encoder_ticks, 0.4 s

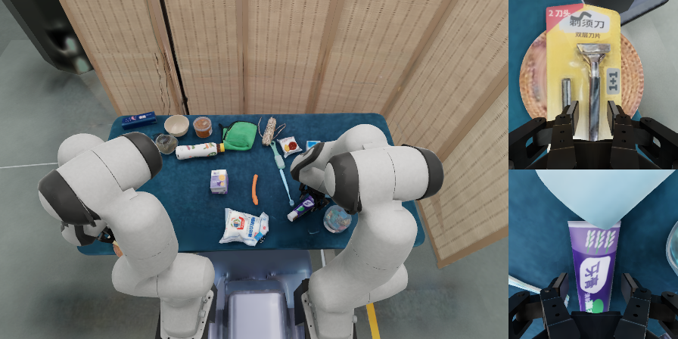R joints 16 12 -11 -152 31 151 -20, 366 -203 32, -17 19 -97, -76 -65 0, 57. L joints -1 12 51 -156 -18 149 135, 197 527 42, -15 -16 -98, -91 41 8, 32. Camera -148 27 1128, 52 0 -85, 3 -100 2
2228,2185,1929,318,2404,3771,1826,57,2031,2187,2623,277,1847,3747,3583,32

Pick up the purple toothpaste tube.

2224,2203,1939,323,2423,3784,1812,18,2019,2169,2642,275,1879,3739,3560,46
